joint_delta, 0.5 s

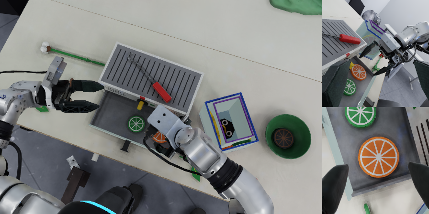R joints -77 -34 56 -7 54 70 20, 268 23 54, 10 48 -87, 98 -21 0, 71. L joints -5 74 13 6 -82 41 -67, 255 191 171, 42 -91 -3, -68 -34 64, 75. Camera 135 -28 827, 24 11 -96, 44 -90 0

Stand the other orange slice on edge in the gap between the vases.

R528542539562453443498501 L500500500500500500500501
